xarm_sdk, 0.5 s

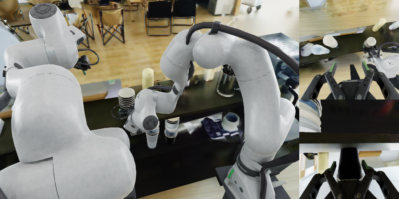R 495 141 375, 86 20 -47, -23 97 0, 91. L 349 360 718, 48 -1 -88, -1 -100 0, 91. Camera -462 205 1209, 76 -15 -63, -18 -98 1
right.set_servo_cartesian([495.3, 141.4, 374.9, -179.6, 61.8, -166.2])
right.set_gripper_position(848)
left.set_servo_cartesian([348.6, 360.1, 717.7, 179.9, -28.9, -0.6])
left.set_gripper_position(848)

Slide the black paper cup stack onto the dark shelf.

right.set_servo_cartesian([495.7, 142.7, 374.0, -179.5, 61.8, -165.9])
right.set_gripper_position(477)
